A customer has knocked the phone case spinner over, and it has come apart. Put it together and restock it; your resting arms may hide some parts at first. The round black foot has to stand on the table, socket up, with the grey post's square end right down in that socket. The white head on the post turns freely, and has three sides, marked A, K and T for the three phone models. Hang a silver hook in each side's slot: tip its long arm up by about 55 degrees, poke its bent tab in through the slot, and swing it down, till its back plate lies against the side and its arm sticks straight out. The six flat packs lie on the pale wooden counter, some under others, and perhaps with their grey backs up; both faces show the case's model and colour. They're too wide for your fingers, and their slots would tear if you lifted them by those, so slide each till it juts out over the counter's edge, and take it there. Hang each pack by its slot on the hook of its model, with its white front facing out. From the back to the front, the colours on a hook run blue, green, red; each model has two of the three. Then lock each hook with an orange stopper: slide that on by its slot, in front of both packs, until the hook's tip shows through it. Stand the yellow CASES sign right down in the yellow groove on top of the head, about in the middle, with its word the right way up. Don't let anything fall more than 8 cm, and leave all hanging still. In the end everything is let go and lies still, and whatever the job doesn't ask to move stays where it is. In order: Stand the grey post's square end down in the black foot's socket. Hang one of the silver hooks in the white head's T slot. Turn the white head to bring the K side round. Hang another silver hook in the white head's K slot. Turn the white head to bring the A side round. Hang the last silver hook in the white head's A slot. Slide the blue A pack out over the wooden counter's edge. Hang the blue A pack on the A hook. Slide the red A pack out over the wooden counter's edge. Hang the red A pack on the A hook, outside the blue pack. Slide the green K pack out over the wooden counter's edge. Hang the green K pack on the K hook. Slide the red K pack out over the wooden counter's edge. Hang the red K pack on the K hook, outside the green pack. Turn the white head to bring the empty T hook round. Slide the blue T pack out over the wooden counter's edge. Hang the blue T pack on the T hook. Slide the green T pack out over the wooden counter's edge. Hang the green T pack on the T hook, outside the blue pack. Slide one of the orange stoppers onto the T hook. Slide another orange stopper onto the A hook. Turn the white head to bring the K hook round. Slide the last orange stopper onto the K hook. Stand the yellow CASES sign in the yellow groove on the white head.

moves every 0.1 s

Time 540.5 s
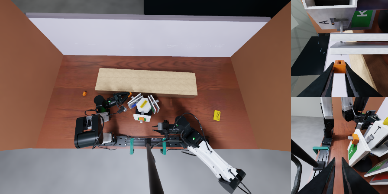C570 R519687261407537504503495600016 L481684318590503544496600502021

L506502496500502500490
L505501496
L505500497
L504500498
L503499499
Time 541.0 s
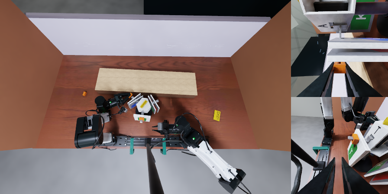C570 R519687261407537504503495600016 L482685317590503543496600501021

L502499499
L502499499
L502499499
L502499499
L502499499
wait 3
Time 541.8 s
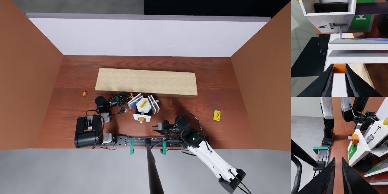C570 R519687261407537504503495600016 L483685316590503543496600503021

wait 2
L501500499
L502500498499501499490
L503500497
L504501497
L505502496
L506501496
